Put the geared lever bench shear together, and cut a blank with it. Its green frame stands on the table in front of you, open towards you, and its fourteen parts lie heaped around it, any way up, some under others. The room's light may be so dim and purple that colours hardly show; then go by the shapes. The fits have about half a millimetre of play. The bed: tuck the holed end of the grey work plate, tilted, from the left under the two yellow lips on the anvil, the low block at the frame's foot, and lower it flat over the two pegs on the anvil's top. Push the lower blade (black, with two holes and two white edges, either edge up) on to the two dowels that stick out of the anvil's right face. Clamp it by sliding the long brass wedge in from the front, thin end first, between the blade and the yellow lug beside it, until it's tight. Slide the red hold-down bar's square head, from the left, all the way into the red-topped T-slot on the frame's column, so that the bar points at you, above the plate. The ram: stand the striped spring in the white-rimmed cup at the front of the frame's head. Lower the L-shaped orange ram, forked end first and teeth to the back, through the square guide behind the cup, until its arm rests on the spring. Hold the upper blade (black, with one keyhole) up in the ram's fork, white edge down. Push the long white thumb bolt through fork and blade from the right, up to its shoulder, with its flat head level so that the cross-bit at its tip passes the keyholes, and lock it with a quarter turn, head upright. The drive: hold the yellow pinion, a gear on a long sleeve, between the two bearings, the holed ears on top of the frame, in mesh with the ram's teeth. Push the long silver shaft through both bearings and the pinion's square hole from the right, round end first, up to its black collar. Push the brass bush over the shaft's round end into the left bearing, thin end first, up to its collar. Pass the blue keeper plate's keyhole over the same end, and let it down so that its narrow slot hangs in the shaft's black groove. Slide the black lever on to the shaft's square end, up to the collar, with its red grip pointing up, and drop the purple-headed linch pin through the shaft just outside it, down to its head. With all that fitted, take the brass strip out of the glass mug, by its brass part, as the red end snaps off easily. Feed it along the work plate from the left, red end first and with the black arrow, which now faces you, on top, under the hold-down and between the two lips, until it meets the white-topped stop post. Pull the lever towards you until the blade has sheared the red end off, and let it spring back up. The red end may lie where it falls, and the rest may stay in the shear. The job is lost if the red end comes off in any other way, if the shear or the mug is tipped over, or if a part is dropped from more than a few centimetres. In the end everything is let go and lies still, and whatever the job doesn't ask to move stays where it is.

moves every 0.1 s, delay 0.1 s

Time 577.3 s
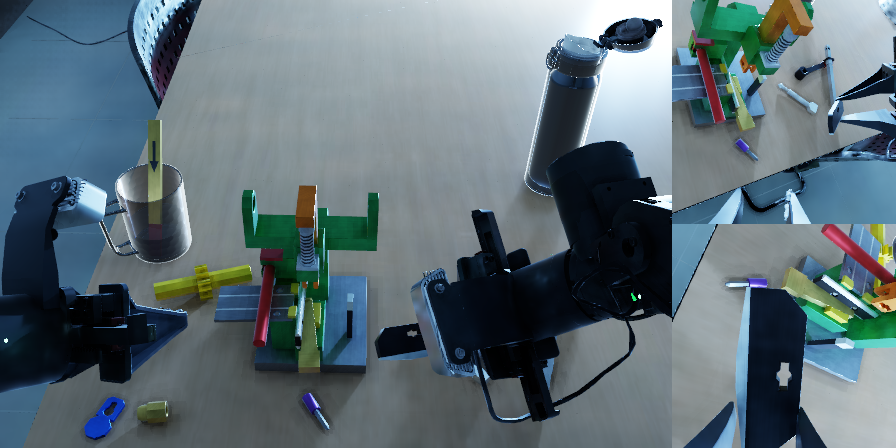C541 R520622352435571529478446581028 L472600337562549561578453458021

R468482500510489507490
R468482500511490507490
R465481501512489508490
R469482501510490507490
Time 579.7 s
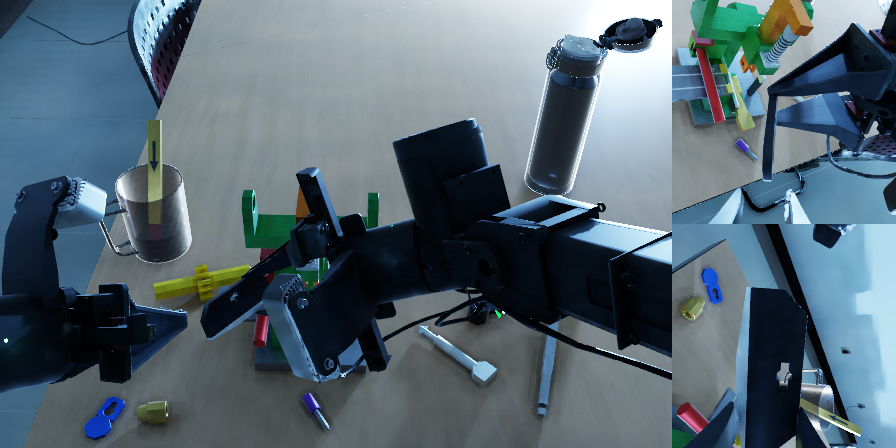C541 R483607352412544519467415542028 L472600337562549561578453458021

R498493500
R498493500
R499495500
R499497500
hold
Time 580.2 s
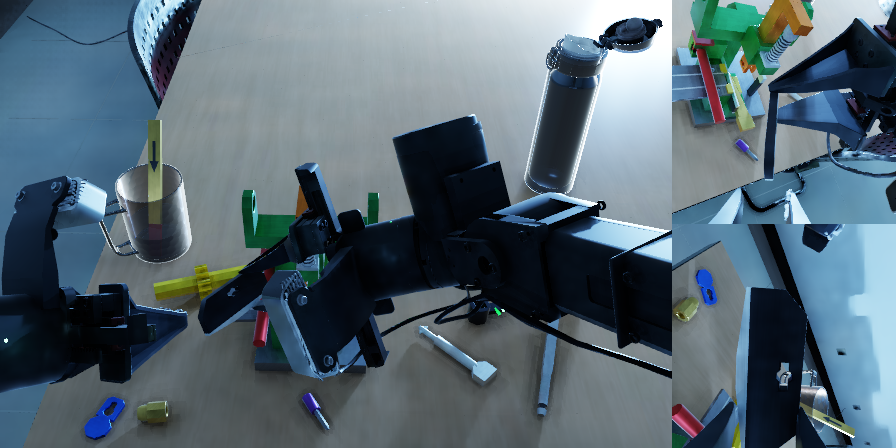C541 R482606352411542519467414540028 L472600337562549561578453458021

hold
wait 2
L505505505
L509508509
L509509508500499501500
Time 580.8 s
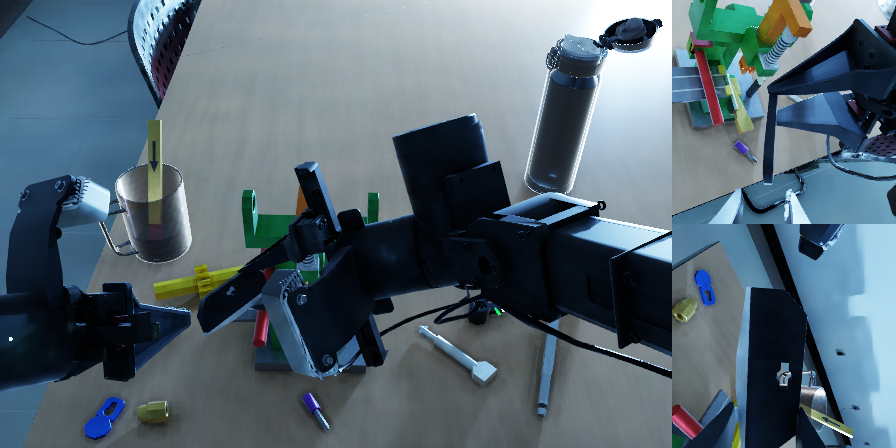C541 R482606352411542519468414540028 L473600338563549561578453458021

L508508507
L507507506
L506507506
L505506505
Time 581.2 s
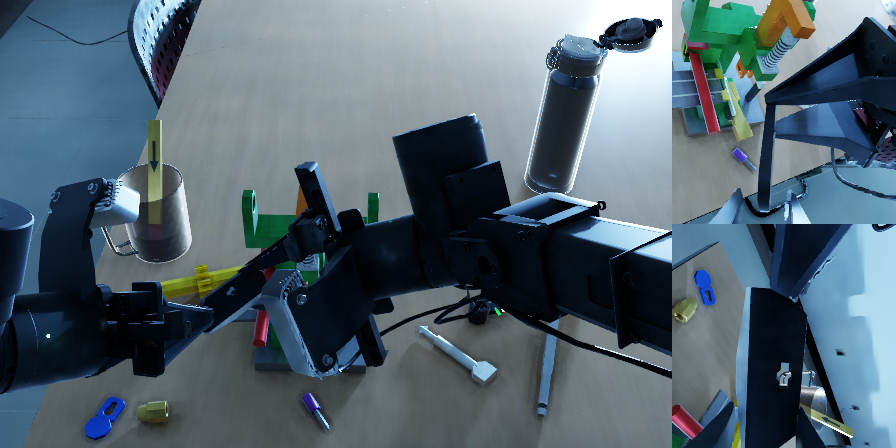C541 R482605352411542519468414540028 L476603341562549561578454458021

L504506505
L505505505
L505505505
L503504503
